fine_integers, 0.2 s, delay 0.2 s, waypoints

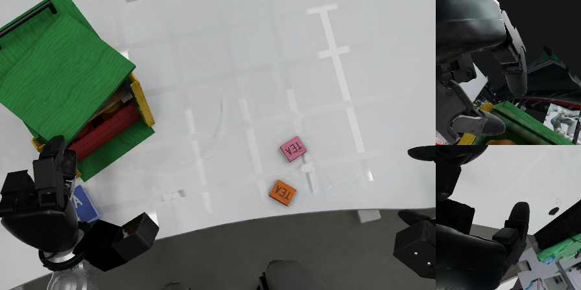R 202 -234 181, 46 49 -74, 88 -32 34, 69, tips -12 46 131, -11 127 129, -47 46 60. L 332 207 218, 97 -18 -14, -15 -3 -99, 35, tips 1 -63 128, 0 -106 135, -43 -44 60. Camera 124 45 951, 23 -5 -97, -20 -98 0
20207,-23368,18133,-22170,-17705,-10918,6897,-1208,4616,13113,-1096,12653,12938,-4655,4559,6050,33215,20728,21836,-12589,14290,-12948,3506,96,-6299,12822,32,-10610,13499,-4306,-4356,5969

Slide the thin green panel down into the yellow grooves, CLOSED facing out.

20170,-23371,18093,-22197,-17752,-10790,7424,-1188,4737,13119,-1089,12621,12940,-4654,4560,6038,33439,20497,21818,-12566,14318,-13071,3170,87,-6252,12830,20,-10659,13509,-4306,-4356,5965
